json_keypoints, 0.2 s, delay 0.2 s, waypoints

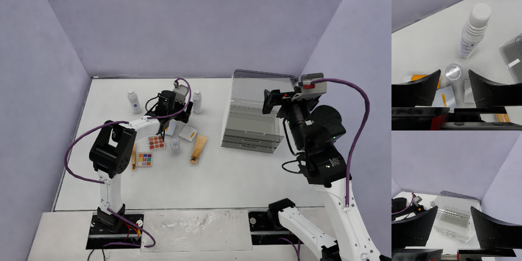R 286 -248 438, 99 9 7, 9 -99 5, 86. L 488 57 76, 76 -43 -49, -49 -87 0, 75. Camera -156 15 940, 52 -2 -85, -2 -100 1
{"right": {"points": [166.9, -259.6, 429.8, 281.3, -195.6, 435.8, 290.8, -301.2, 441.0]}, "left": {"points": [396.8, 108.3, 135.1, 464.3, 15.4, 76.2, 511.1, 97.9, 76.2]}}

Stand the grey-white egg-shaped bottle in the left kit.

{"right": {"points": [166.8, -259.6, 430.0, 281.2, -195.6, 436.2, 290.8, -301.2, 441.2]}, "left": {"points": [312.2, 142.7, 209.5, 375.7, 50.6, 144.9, 423.4, 133.6, 144.3]}}
